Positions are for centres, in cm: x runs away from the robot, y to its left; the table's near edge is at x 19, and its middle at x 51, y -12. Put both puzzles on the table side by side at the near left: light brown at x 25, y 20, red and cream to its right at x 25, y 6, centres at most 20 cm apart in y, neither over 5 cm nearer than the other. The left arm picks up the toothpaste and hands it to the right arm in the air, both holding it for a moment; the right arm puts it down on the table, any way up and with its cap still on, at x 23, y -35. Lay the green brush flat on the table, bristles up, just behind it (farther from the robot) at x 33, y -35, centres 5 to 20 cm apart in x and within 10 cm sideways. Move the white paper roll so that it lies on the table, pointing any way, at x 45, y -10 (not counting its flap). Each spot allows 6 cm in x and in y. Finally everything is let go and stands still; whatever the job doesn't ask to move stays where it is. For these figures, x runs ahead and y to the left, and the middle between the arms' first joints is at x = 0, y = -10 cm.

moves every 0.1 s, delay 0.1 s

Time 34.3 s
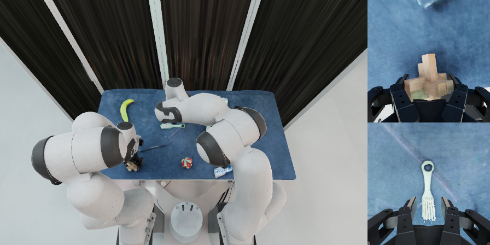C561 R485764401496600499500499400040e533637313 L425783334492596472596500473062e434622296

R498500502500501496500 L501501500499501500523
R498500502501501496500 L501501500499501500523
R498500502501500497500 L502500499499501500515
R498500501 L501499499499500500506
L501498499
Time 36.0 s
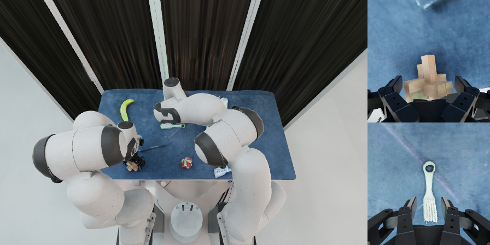C561 R484764402500600500500500400040e532638313 L425783335492595471596500473085e434622296

hold
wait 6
R500509500 L501490499
R500518500 L501479499
R499526500 L506465500
R499532502 L511455502
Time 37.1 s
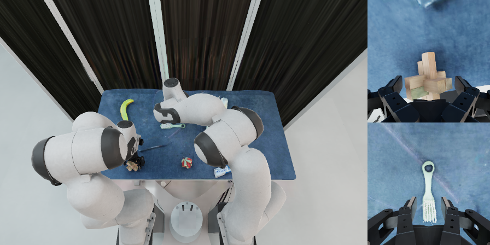C561 R484765402500600499500499400040e531639314 L425781334493595470597499475085e435621293

R498531504 L513456502502503500500
R498533505 L519459502503503500500
R498533506 L523465500502502500500
R497527507 L519476499
R497525507 L519482500
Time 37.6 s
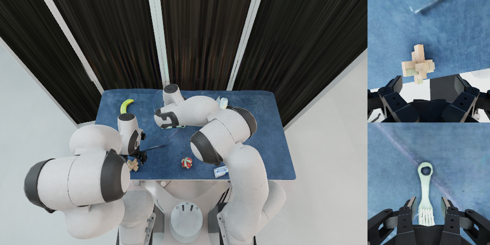C561 R484775401502600498500498400040e529643317 L431768336493595470597499474085e439618277

R497522508 L518487500
R496520509 L518490500
R496517509 L514493501
R496512509 L512494502
R496508508 L510496503
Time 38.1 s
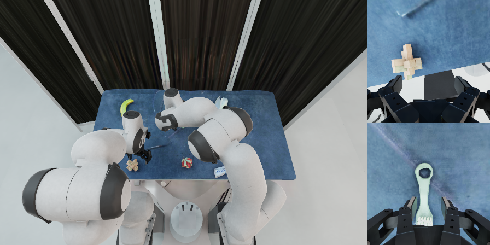C561 R485782400502600498501498400040e527646319 L438762335493595471596499472085e441618269

R496505508 L510496503
R496504508 L510496503
R496504508 L511496504
R496504508 L511496505
R497504506 L508496505
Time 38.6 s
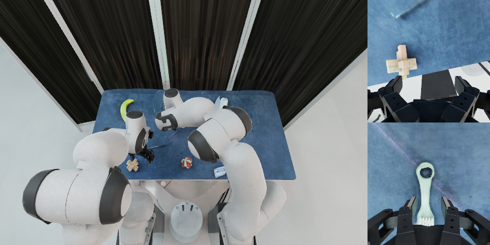C561 R485783401502600499501499400040e527647320 L441761335493595471596498472085e441618268

R498504504 L505496505
R498503502 L503497505
R498501501 L502497505
L502498505
L502498505
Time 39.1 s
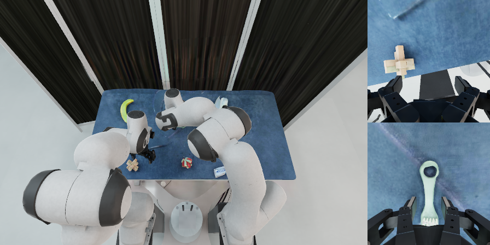C561 R484784403500600500500500400040e527648321 L443761335493595471596499472085e441618268

L501498505
L501499503
R501499498
R501499498
R501499498 L499502500
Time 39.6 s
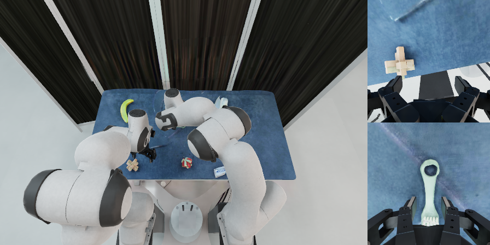C561 R483784403500600500500500400040e527648321 L444760336492596472596500473085e441618268

R501499498 L498502500
R501499499 L498502500
R501499498 L498502500
R501499498 L498502500
R501499498 L498501501
R501499498 L498501501
R501499498 L499500502
R501499498
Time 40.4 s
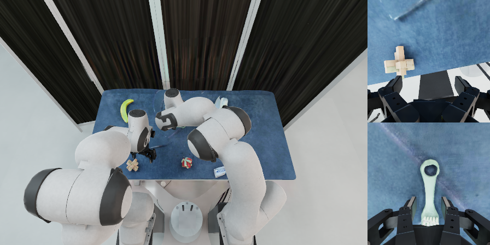C561 R483784403500600500500500400040e527648321 L443760336492595471596500473085e441618268

hold
hold
hold
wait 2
R500498500500500499460
R500499500500500499460
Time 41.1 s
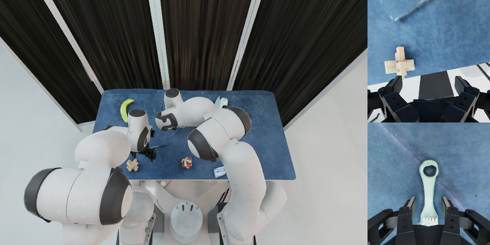C561 R484784402500600500500500400038e527648321 L443760336492595471596500474085e441618268

R500500500500500499464
R501500500500500499473
R501500500500501499482
R502500500500501499485
R502500500500501499485
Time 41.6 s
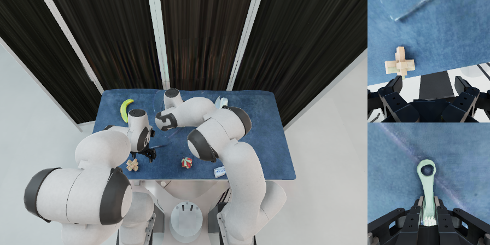C561 R483784402500600500500500400015e527648321 L443760336492595471596500473085e441618268

R502501500499501499485
hold
hold
hold
hold
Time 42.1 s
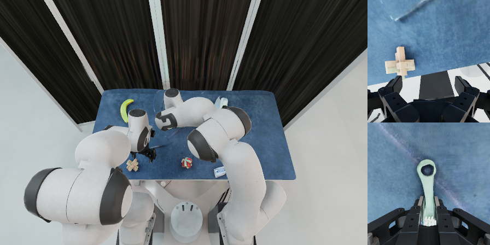C561 R484783402500600499500499400015e527648321 L443760336492595471596500473085e441618268

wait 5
R499501502
R499501502
R499501502
R499501502
R499501502
R499501502
hold
hold
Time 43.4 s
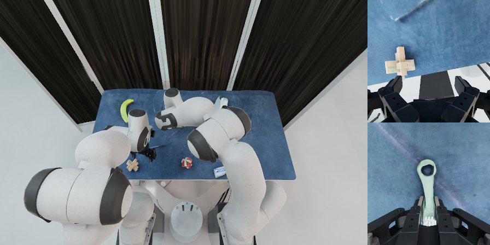C561 R484783402500600499499499400015e527648321 L443760336492595471596500473085e441618268

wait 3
R502486499
R503472498
R511460494
R519451489
R522454485
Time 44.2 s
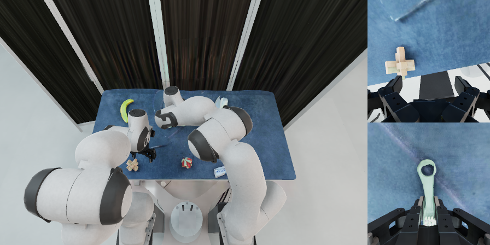C561 R484779403501600499500499400015e528646320 L443760337492595471596500473085e441618268

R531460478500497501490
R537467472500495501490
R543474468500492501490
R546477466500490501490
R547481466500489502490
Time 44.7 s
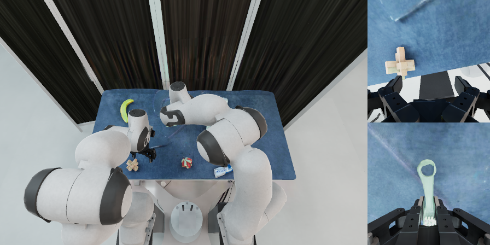C561 R494768399502600499503499400015e535637313 L443760337492595471596500473085e441618268

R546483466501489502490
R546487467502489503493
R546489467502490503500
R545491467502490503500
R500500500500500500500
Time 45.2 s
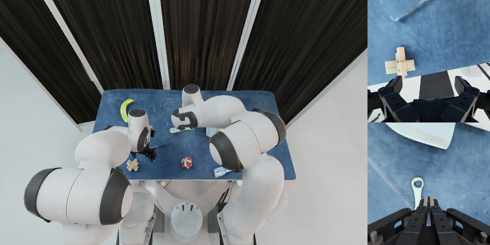C561 R509766392502600497513497401001e542630307 L443760337492595471596500473085e441618268

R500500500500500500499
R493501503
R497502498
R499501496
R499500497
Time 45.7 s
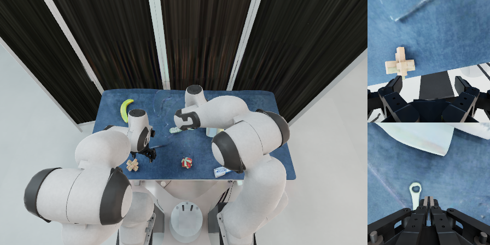C561 R512766391502600497514497401001e544629306 L443760337492595471596500473085e441618268

R499499497
R499499497
R488499499500500500540
R477498501500500501540
R466498504501500501540
R460498506501501501540
